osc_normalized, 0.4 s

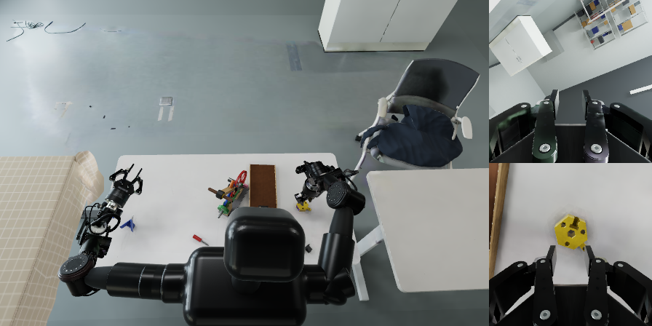R 423 -289 83, 0 0 -100, 35 -94 0, 40. L 463 455 279, 95 -31 1, 26 83 50, 33. Camera -134 13 1267, 54 -1 -84, 1 -100 2

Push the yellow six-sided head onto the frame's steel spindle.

[-0.046, -0.124, -0.071, 0.128, -0.149, 0.513, 0.40, 0.000, 0.000, 0.000, 0.000, 0.000, 0.000, 0.22]
